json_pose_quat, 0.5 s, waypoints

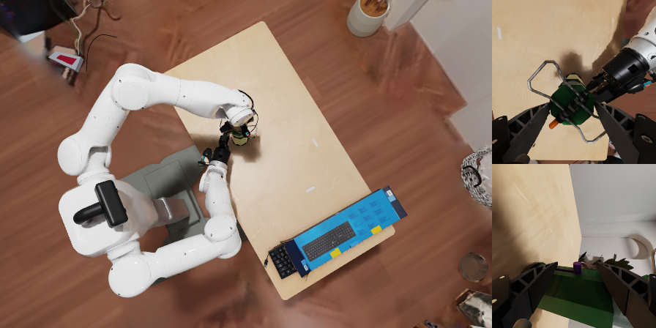R 463 157 95, 61 75 -26, 17 20 97, 66. L 498 138 206, 1 0 -100, -100 -9 -1, 70. Camera 388 -162 1407, 6 12 -99, 90 -43 0
{"right": {"position": [0.463, 0.157, 0.095], "rotation": [0.204, 0.268, 0.747, 0.574], "gripper": 0.066}, "left": {"position": [0.498, 0.138, 0.206], "rotation": [0.003, -0.738, 0.675, -0.005], "gripper": 0.070}}

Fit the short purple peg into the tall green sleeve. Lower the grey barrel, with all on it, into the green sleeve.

{"right": {"position": [0.396, 0.137, 0.103], "rotation": [0.108, 0.393, 0.687, 0.601], "gripper": 0.083}, "left": {"rotation": [0.002, -0.738, 0.675, -0.004], "gripper": 0.056}}
